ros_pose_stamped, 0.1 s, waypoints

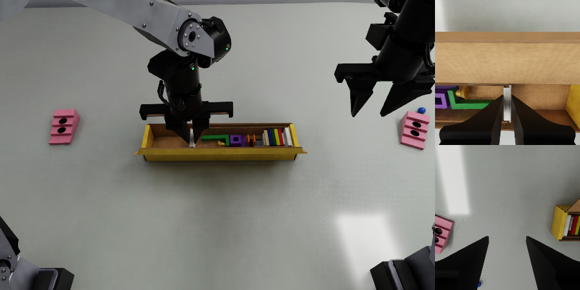R 258 -262 127, 1 0 -100, 1 100 0, 49. L 278 55 34, 2 -3 -100, 1 100 -3, 9. Camera -88 8 471, 62 -1 -78, -2 -100 0
right_pose: {position: {x: 0.2579, y: -0.2625, z: 0.1266}, orientation: {x: 0.005, y: 1.000, z: -0.002, w: 0.003}}
right_gripper: {position: 0.0489}
left_pose: {position: {x: 0.2778, y: 0.0546, z: 0.0344}, orientation: {x: 0.005, y: 1.000, z: -0.016, w: 0.010}}
left_gripper: {position: 0.0086}

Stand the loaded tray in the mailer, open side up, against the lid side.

right_pose: {position: {x: 0.2580, y: -0.2632, z: 0.1258}, orientation: {x: 0.006, y: 1.000, z: 0.000, w: 0.004}}
right_gripper: {position: 0.0497}
left_pose: {position: {x: 0.2733, y: 0.0482, z: 0.0294}, orientation: {x: 0.007, y: 1.000, z: -0.010, w: 0.003}}
left_gripper: {position: 0.0000}
